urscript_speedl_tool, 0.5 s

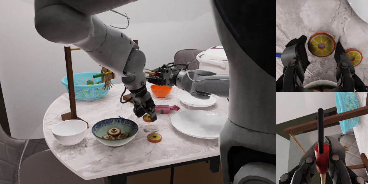R 67 241 967, -69 1 72, -19 96 -19, 7. L 41 358 775, 31 91 28, 66 1 -75, 47. Camera 407, 0 32 95, 100 0 0

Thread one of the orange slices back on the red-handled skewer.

speedl(in_tool([0.000, 0.000, 0.000, 0.00, 0.00, 0.00]), a=5) # right
rq_move(255) # right
speedl(in_tool([-0.009, -0.014, -0.043, 0.02, 0.71, 0.00]), a=5) # left
rq_move(178) # left
